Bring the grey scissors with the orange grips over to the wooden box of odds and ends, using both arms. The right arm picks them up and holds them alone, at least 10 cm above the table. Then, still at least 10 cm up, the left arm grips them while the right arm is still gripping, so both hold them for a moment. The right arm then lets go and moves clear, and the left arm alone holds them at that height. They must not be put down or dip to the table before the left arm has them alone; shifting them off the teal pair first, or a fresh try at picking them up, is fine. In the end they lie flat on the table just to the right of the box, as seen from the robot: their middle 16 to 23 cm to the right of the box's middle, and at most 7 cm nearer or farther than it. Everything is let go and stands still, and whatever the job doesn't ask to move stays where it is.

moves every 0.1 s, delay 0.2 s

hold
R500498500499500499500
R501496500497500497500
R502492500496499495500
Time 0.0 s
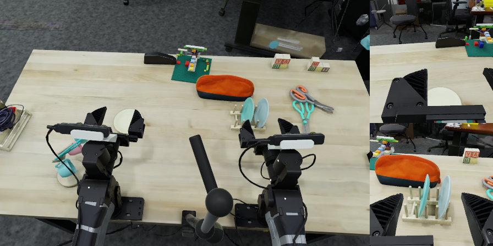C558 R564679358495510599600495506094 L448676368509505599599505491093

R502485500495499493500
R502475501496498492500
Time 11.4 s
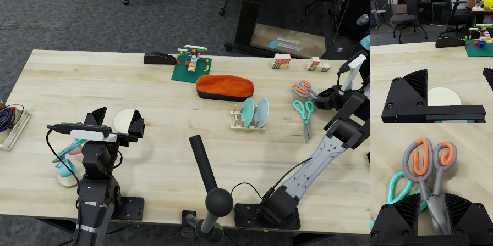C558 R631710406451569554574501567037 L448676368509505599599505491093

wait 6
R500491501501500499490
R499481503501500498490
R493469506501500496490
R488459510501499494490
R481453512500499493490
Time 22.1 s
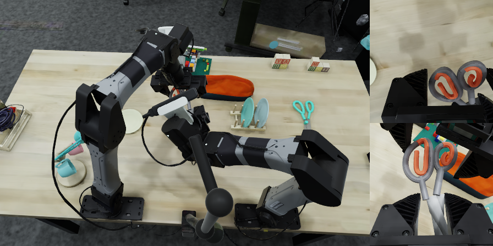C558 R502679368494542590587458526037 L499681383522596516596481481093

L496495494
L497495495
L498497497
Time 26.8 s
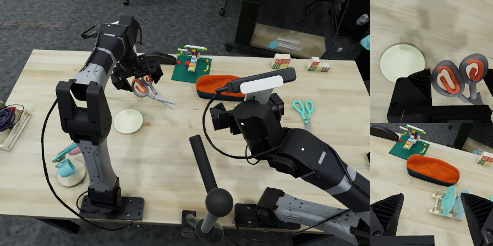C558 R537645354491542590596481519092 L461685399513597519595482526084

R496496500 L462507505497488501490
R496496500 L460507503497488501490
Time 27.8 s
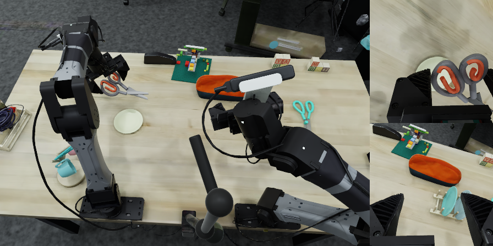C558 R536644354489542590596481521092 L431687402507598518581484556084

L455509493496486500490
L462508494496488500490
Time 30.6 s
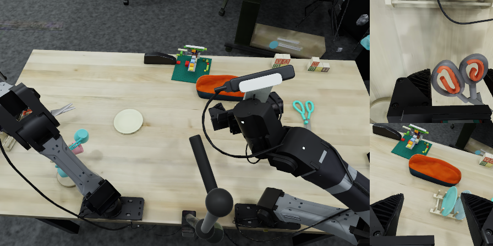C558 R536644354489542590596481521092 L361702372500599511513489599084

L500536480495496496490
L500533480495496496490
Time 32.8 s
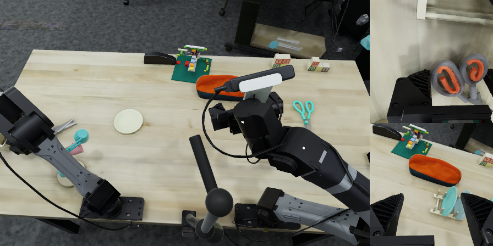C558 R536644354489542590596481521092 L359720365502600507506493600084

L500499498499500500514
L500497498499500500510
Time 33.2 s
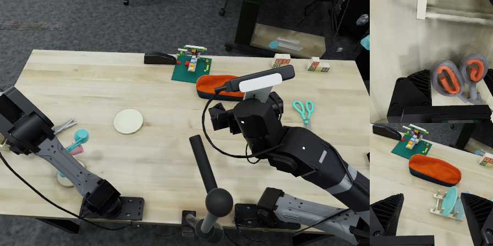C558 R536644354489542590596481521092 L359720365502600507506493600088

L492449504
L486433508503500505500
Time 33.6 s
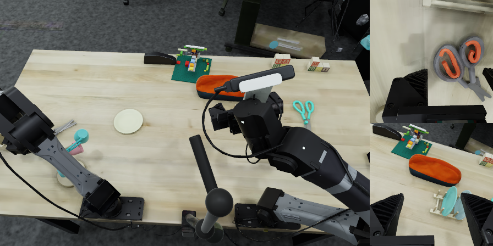C558 R536644354489542590596481521092 L361713363507600503506497600092

L491444506504500506500
L491467506504501506500
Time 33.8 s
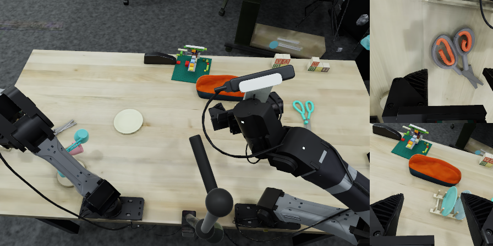C558 R536644354489542590596481521092 L360702363507600503506497600092

L495484504503501504500
L498488502502501503500
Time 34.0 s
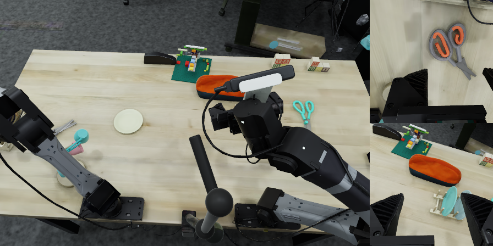C558 R536644354489542590596481521092 L359694364504600504506495600092

L498489502502501503500
L499489502502501502500
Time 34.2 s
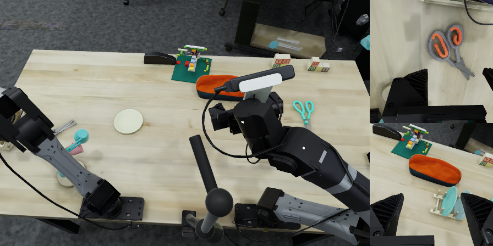C558 R536644354489542590596481521092 L359694364504600505506495600092

L498489502502500502500
L498489502502500503500
L498491502502500502500
L500493501
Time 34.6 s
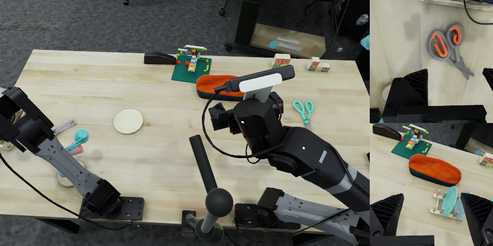C558 R536644354489542590596481521092 L358693364503600505506495600092

L499493501
L500495501
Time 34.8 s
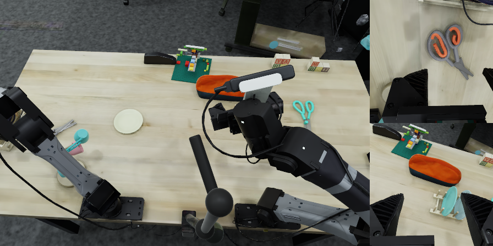C558 R536644354489542590596481521092 L358692364503600505506494600092

L500496501
L501497501
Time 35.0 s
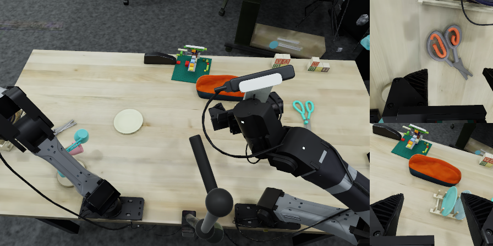C558 R536644354489542590596481521092 L358692365503600506506494600092

L501498501
hold
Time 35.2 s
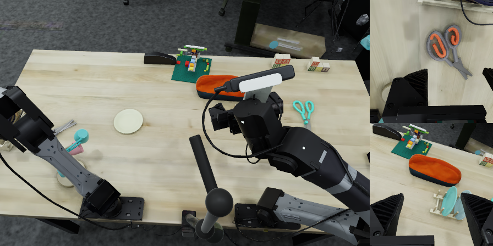C558 R536644354489542590596481521092 L358691365502600506506494600092

hold
hold
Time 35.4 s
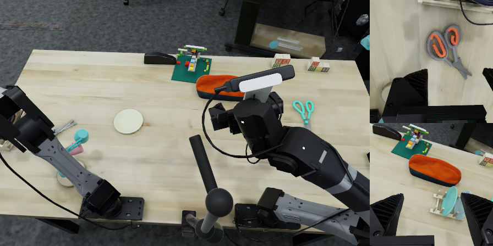C558 R536644354489542590596481521092 L358691365502600506506494600092

hold
hold
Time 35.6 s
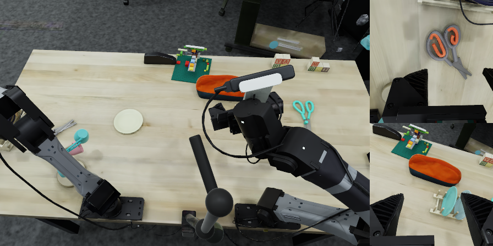C558 R536644354489542590596481521092 L358691365502600506506493600092

hold
hold
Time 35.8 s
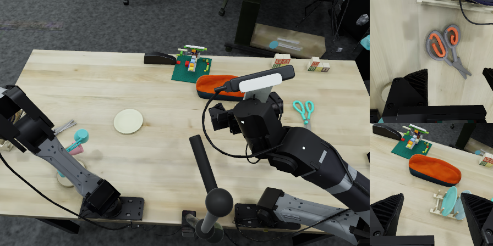C558 R536644354489542590596481521092 L358691365502600507506493600092

hold
hold
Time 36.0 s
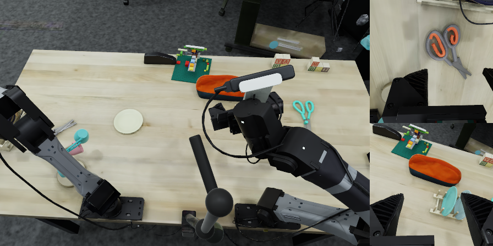C558 R536644354489542590596481521092 L358691365502600507506493600092

hold
hold
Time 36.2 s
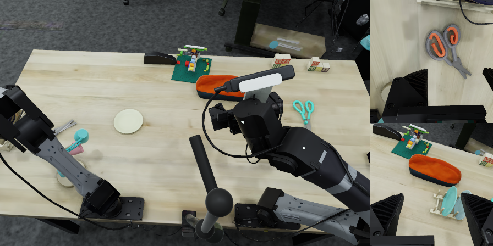C558 R536644354489542590596481521092 L358691365502600507506493600092

hold
hold
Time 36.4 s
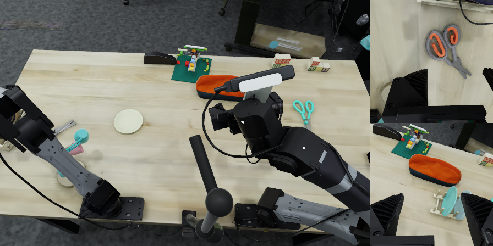C558 R536644354489542590596481521092 L358691365502600507506493600092

hold
hold
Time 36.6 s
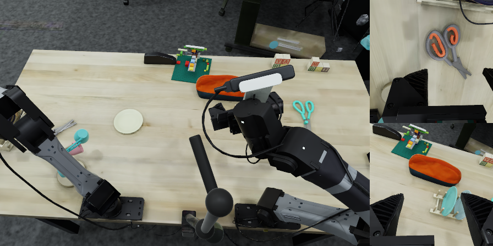C558 R536644354489542590596481521092 L358691365502600507506493600092

done
